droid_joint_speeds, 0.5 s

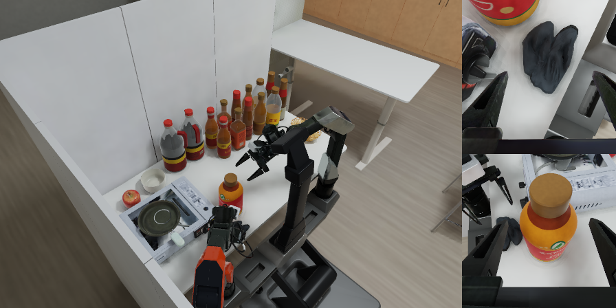R joints 60 90 -61 -4 14 -8, 182 44 221, 23 88 -42, 97 -25 0, 81. L joints -50 53 -23 21 -8 13, 88 194 68, 26 -56 -78, -91 -42 0, 87. Camera -372 650 1154, 50 -49 -71, -70 -72 0

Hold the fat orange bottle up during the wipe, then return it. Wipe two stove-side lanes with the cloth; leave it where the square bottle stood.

[0.06, 0.33, -0.18, -0.16, -0.04, 0.02, 0.22, -0.15, 0.43, 0.40, -0.84, 0.09, -0.11, 0.05]
